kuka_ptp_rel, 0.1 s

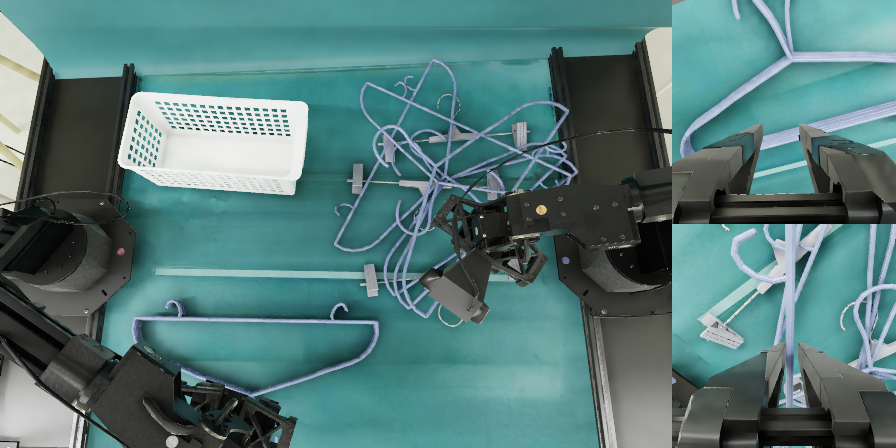R joints 4 -10 36 -2 65 -49, -7 -197 128, 3 -2 -100, 60 80 0, 3. L joints -35 12 1 1 79 72, -229 135 170, 3 3 -100, 29 96 3, 23. Camera -144 5 799, 26 1 -97, 0 -100 -1

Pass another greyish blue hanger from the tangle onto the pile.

R: PTP_REL {A1 0.33, A2 -0.75, A3 -0.47, A4 0.31, A5 0.96, A6 -3.48}
R: GRIP(0.0)
L: PTP_REL {A1 1.35, A2 -0.35, A3 -1.03, A4 0.08, A5 1.47, A6 5.42}
L: GRIP(23.9)
